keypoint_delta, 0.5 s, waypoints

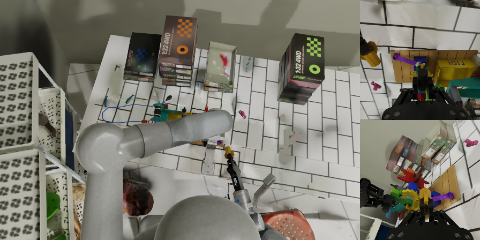R 215 1128 305, -20 4 98, 50 86 7, 5. L 116 1071 357, -1 99 14, -100 -2 9, 15. Camera 1236, 1 93 38, 100 -2 0

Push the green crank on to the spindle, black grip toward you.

R500500500503505500497495500 L498502503517500500486499503
